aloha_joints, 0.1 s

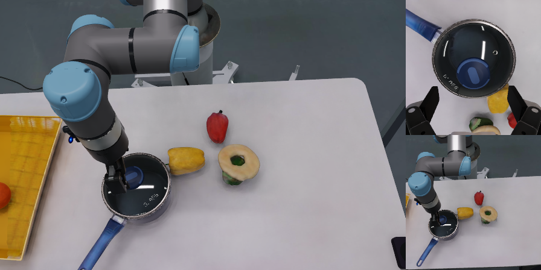R joints 119 -111 -84 -74 92 84, 618 200 191, 0 0 -100, -82 -58 0, 87. Camera 777 519 876, -40 -26 -88, -47 88 -5
[2.078, -1.941, -1.459, -1.295, 1.601, 1.458, 0.99]

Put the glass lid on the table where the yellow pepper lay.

[2.082, -1.953, -1.495, -1.247, 1.601, 1.463, 1.00]
